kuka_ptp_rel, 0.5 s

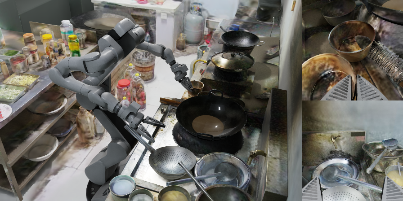R joints -127 3 8 -164 6 -17 5, 356 -258 266, 94 0 -34, -1 -100 -2, 119. L joints 116 28 -47 -118 -20 19 -35, 283 524 69, 67 -8 -74, -29 -94 -16, 8. Base. Camera 839 -1377 1310, -35 75 -56, 90 43 0

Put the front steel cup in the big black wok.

L: PTP_REL {A1 6.49, A2 -2.98, A3 -12.77, A4 -15.08, A5 -7.25, A6 10.86, A7 -2.00}
L: GRIP(0.0)
